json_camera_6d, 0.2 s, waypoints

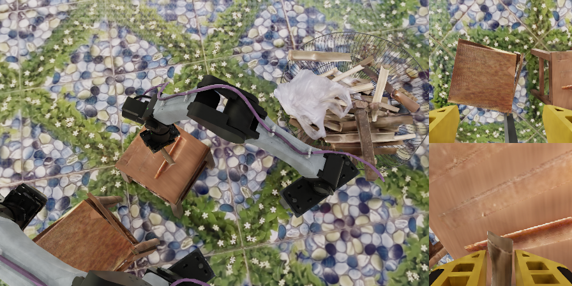R -171 9 1073, -15 42 90, 80 -48 35, 18. L -407 148 719, -23 10 97, 59 -78 22, 64. Camera 1348, 0 -28 -96
{"right": {"position": [-0.171, 0.009, 1.073], "rotation": [-0.575, -0.774, 0.265, 0.805, -0.477, 0.353], "gripper": 0.018}, "left": {"position": [-0.407, 0.148, 0.719], "rotation": [-0.775, -0.619, -0.124, 0.586, -0.779, 0.223], "gripper": 0.064}}

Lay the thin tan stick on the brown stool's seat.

{"right": {"position": [-0.211, 0.049, 1.075], "rotation": [-0.769, -0.630, 0.108, 0.628, -0.712, 0.316], "gripper": 0.013}, "left": {"position": [-0.407, 0.149, 0.720], "rotation": [-0.776, -0.619, -0.122, 0.587, -0.779, 0.222], "gripper": 0.064}}
